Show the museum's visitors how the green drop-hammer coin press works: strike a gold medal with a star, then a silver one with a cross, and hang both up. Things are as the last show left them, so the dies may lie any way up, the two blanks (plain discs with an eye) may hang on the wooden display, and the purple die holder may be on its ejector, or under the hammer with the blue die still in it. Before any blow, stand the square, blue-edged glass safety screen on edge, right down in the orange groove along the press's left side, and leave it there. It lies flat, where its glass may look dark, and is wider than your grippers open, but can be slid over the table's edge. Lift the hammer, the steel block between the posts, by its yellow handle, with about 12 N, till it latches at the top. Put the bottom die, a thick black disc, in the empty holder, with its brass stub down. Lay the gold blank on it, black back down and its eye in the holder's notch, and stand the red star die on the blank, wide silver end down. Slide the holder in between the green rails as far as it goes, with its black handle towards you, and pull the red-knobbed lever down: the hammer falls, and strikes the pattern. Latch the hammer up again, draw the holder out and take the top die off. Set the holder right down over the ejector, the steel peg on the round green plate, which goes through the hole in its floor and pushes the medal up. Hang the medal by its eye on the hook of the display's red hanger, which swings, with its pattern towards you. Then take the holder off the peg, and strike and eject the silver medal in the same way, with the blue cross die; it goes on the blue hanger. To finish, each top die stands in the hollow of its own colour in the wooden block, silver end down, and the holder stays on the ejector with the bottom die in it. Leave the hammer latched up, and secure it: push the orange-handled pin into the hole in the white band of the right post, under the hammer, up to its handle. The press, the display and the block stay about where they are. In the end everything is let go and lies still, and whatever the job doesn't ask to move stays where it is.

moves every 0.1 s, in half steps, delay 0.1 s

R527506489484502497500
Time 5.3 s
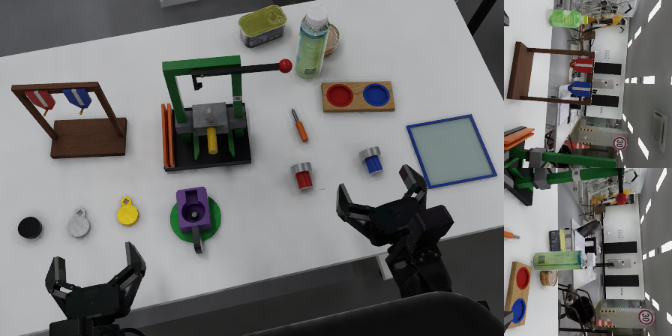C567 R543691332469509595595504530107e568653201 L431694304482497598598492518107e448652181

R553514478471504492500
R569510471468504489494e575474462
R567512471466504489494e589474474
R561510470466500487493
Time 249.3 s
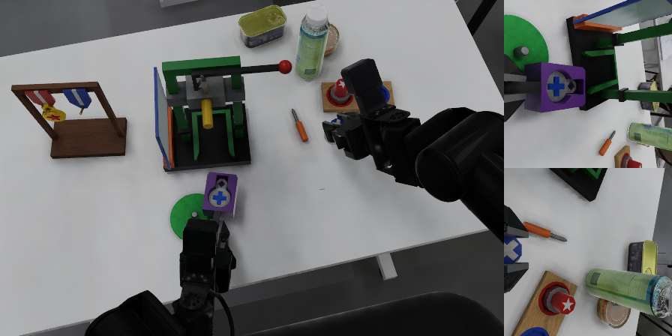C567 R534706360467575557587500550026e596640262 L479715313510557581599500488012e413647217

R537502549502518500490
R551504558502522500490
R529500537500512502490
R531500537500512500490
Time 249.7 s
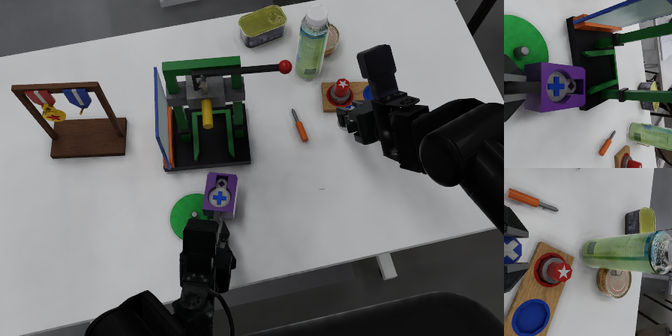C567 R542707368474575561592500540026e593640264 L479715313510557581599500488012e413647217

R541502549502516500490
R551502558502520500490
R529498537500512500490
R526498534500510500490
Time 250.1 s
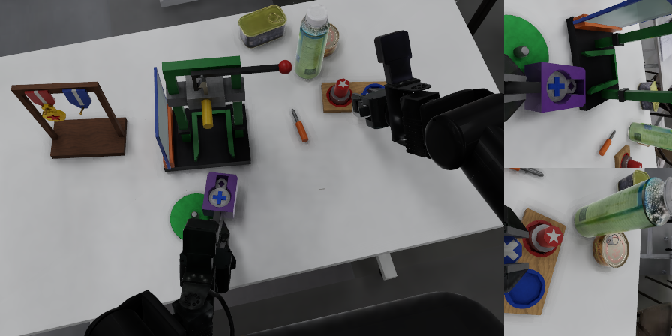C567 R550709376480575563595500530026e590639268 L479715313510557581599500488012e413647217

R529502539502512500490
R533500539502512500490
R524498532500510502490
R521498529500510502490
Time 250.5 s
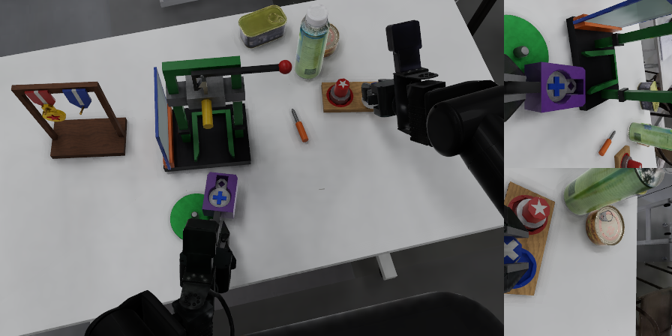C567 R556710382485575564597500523026e587637272 L479715313510557581599500488012e413647217

R512496521502506500490
R505502513
R504508511500502500490
R504510509
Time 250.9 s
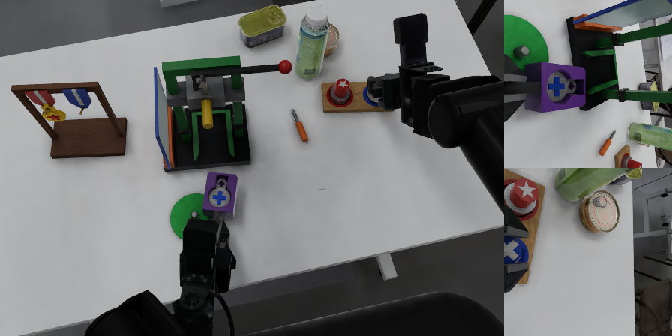C567 R559711386488575565598500519026e585636274 L479715313510557581599500488012e413647217

R502506511502502500490
R504508511502504500490
R502510509
R501504506
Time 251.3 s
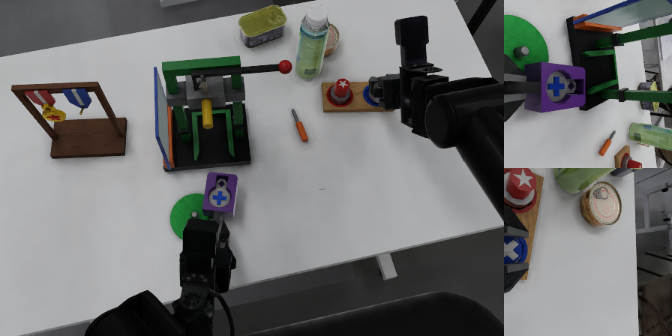C567 R561713387489575565599500517026e583635275 L479715313510557581599500488012e413647217

R499500506
R497498504
R495496503
R495496503
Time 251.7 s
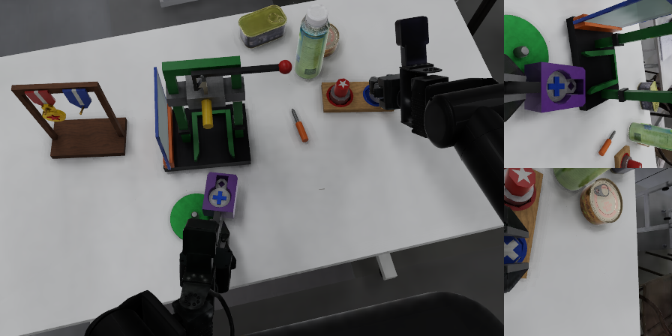C567 R561714387489575565599500517026e582635276 L479715313510557581599500488012e413647217

R497498504
R498498502
hold
hold
hold
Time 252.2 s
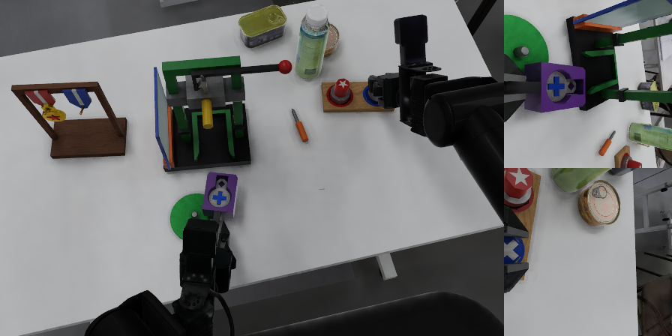C567 R560713388489575565599500517026e582635276 L479715313510557581599500488012e413647217

hold
R500504500502500502490
R498508500503500505490
R500512498
R498512500
R498508502
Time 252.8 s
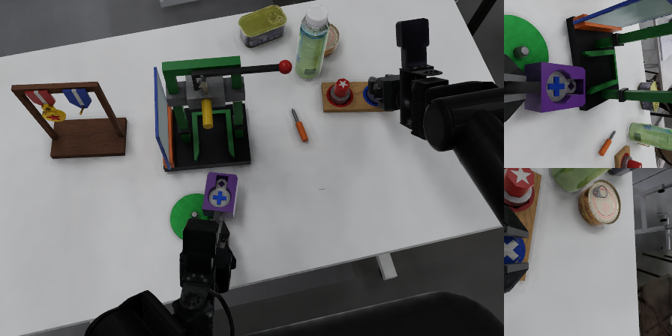C567 R561715388488574566599501517026e582636276 L479715313510557581599500488012e413647217

R498506502
hold
hold
hold
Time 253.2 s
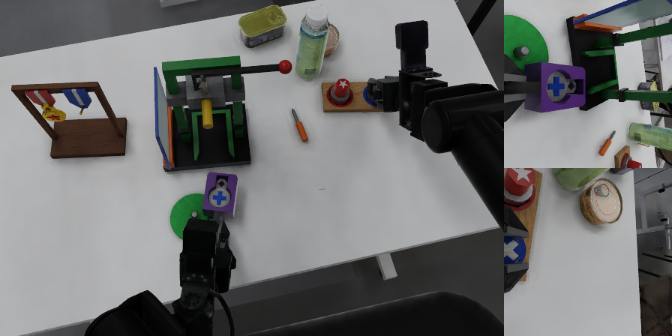C567 R561716388487574567599502517026e581636276 L479715313510557581599500488012e413646217

hold
R498500500500500500527 L486476491500490500490
R498500500500500500527 L471450482498482498490
R498500500500500500523 L483462484498488498490
R504478480500500500507 L472504478500482500490
R508456463 L458534467498472500490
